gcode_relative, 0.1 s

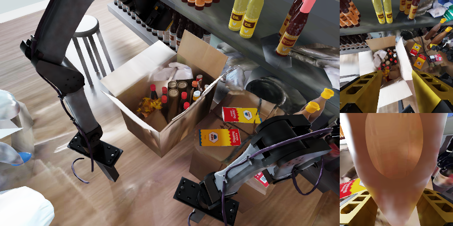R 338 -418 405, 97 7 -25, 3 -99 -14, 59. L 315 73 757, 58 -38 -72, -55 -83 0, 55. Camera -202 -189 1094, 53 24 -82, 42 -91 0

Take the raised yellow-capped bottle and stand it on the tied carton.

T1 G91 G1 X0.3 Y0.1 Z-6.0 A-0.2 B-0.2 C0.2 S18.6
T2 G91 G1 X7.6 Y-1.7 Z-6.3 A-0.1 B-0.4 C-0.1 S44.2
